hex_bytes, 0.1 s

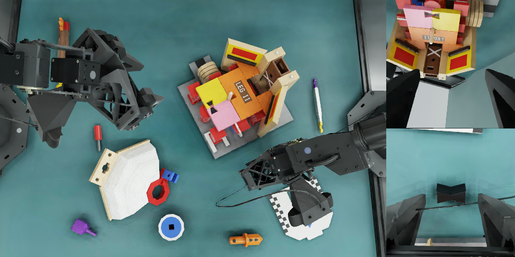R 189 763 74, -1 100 0, -89 -1 -45, 51. L -64 525 187, 49 85 21, -51 8 86, 62. Camera 784, 3 98 21, 100 -3 0

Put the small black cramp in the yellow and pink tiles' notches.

80080080080080080046880080080080080080026A
